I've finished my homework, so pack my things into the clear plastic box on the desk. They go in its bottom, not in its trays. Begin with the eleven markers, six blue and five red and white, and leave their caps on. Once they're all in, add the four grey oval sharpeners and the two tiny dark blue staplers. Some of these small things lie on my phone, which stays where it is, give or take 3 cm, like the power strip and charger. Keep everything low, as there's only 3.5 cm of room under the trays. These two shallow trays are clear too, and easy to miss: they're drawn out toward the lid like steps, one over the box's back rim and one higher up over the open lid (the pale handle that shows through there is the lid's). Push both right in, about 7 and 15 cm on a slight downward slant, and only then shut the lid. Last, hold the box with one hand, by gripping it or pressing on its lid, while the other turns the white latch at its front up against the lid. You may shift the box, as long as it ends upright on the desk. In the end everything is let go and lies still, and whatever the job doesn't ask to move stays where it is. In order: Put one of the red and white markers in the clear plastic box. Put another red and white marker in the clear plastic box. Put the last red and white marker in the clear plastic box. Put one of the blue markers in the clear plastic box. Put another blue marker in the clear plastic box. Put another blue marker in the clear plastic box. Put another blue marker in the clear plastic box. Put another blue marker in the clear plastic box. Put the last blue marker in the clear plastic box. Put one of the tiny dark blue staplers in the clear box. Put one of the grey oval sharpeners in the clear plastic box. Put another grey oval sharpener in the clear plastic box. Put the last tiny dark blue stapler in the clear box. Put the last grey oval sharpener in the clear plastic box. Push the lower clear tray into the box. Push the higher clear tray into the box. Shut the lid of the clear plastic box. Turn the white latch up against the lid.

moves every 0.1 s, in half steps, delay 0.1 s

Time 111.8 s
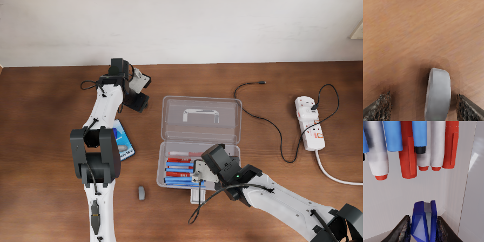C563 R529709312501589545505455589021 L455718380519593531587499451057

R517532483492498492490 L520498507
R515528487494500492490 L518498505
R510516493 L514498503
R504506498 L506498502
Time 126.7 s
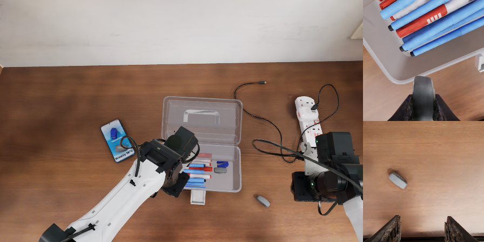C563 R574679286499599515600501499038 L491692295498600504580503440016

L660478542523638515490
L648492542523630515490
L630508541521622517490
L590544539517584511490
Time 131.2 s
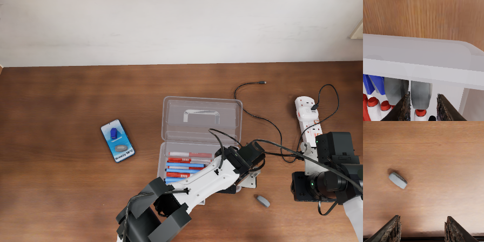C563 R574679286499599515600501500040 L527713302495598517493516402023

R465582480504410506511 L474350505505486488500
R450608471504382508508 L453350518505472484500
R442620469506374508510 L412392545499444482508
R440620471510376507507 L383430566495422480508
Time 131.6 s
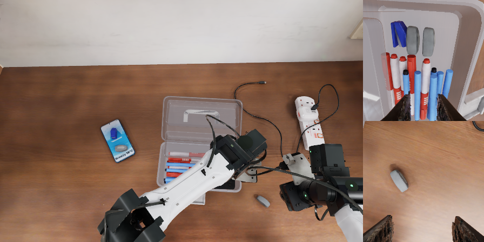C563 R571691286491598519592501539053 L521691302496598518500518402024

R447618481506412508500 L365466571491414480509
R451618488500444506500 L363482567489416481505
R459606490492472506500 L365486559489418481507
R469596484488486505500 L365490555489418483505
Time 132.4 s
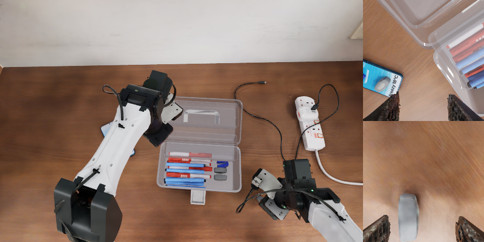C563 R563716288481596518565498576058 L474683331497599510579509439044

R491518480492500504500 L375558561483414489507
R491518480492500504500 L377558560485412489505
R491514482494500504500 L381556558487414491507
R493508490 L385554556488416493505
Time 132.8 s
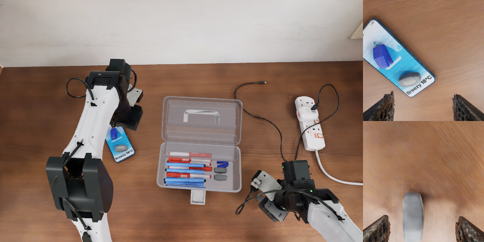C563 R563717286481597516565500576058 L450691343497600503598503479053

R496504496 L410544545490432493500
L434538535494444494500
L467524518496464494500
L490516507498478494500
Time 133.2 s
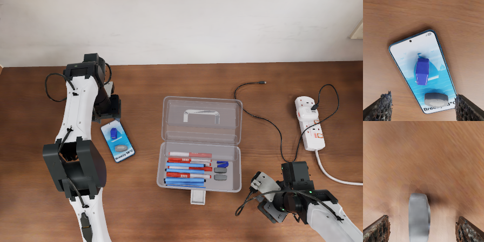C563 R562718285479597516565502576058 L433697352498600498599502513056

L500512496496488494500
L502512494496492494500
L502512494496494494500
L500512494496496494500
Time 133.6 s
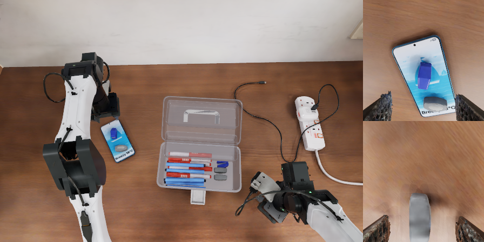C563 R562718285479597516565502576058 L433697352499600499598502518056

L500512494496496496500
L498512496
L500508496
L500504498
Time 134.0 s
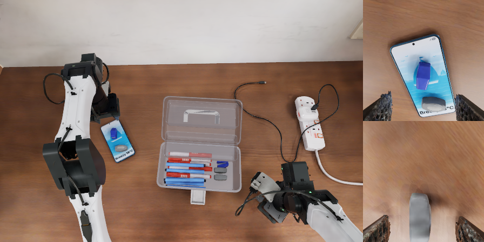C563 R562718285479597516565502576058 L433698352500600498598500520056

L500504498
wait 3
R500500500500500500460
R500500500498500500460
R498466500500500500464 L501526488498506500500
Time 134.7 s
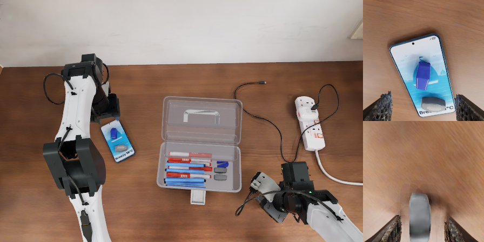C563 R562718285479597515565502576028 L433699352501600497598500520056

R496432502500500500482 L503548476498512500500
R469382528502480492486 L504562468500516500500
R443348561509462486486 L505546472506520502500
R414354579507444478486 L501520488510516501500
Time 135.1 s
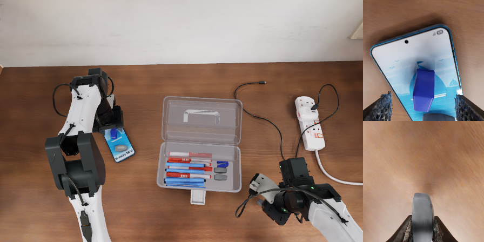C563 R558708282480598506559507581016 L434714347502600491599500517056

R400378577499436472490 L500508500512512501500
R386426578492430468490 L498494506510508503500
R378460582492426470490 L498494504506506504500
R417522564497446480490 L498494502504504502500
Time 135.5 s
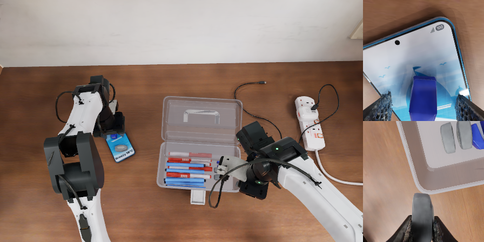C563 R542691292490599496531507595016 L434717346502600494599499513056

R458566546501466488490 L498494502504504502500
R499578524504482492490 L498492502504504502500
R520582507502490492490 L498492502504504502500
R528576495500494492490 L498492502
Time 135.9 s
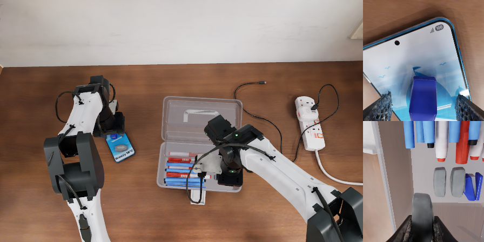C563 R529701300498600492508508599016 L434717346502600494599499512056

R528566493500496494490 L500492502
R522540495500498494490 L500494502
R520518499500500494490 L500494502
R516504505 L500494502
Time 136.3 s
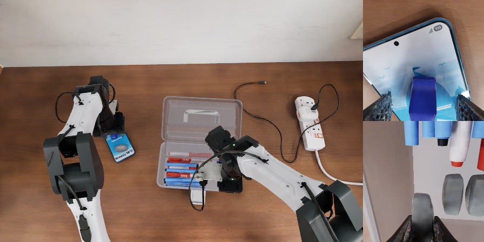C563 R531711298499600491506509599015 L434717346502600495599499511056

R514502509 L500494502
R514502507 L500494502
R514502507 L500494502
R512502507 L500494502
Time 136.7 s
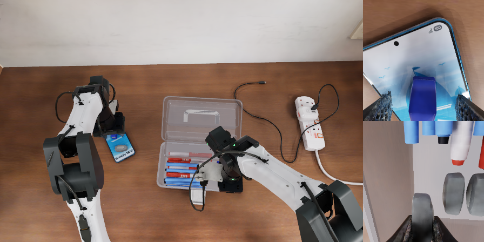C563 R531711298499600491506509599015 L434717346502600495599499511056

R508500506 L500494502
R504500502 L500494502
L500494502
L500494502
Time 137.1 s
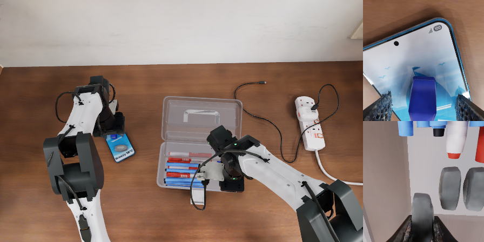C563 R532711299501600492506508599015 L434717346502600495599499511056

L500494502
L500496502
hold
hold
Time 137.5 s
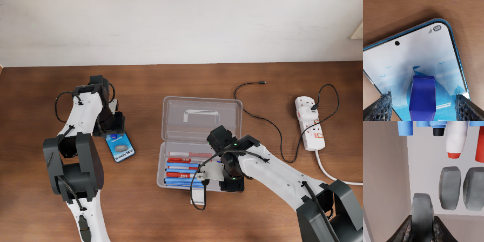C563 R532711299501600492506508599015 L434717346501600495599499511056

hold
R500500500498500500514 L500498500500500502460
R500500500498500500507 L500498500500500502460
R498500502500500500505 L500498500500500500465
R496496502 L500500500500500500483
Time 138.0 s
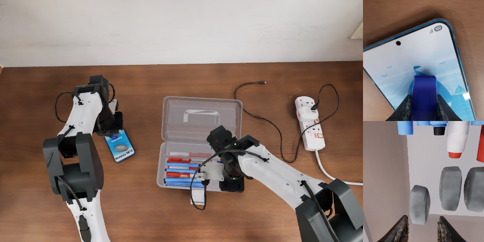C563 R533711299501600491506509599024 L434717346501600495599499511017

R498496502 L502500500500500500484
R498496502 L502500500500500500484
R496496502 L500500500500500500484
R492470506 L504468498
R489444511 L508436498
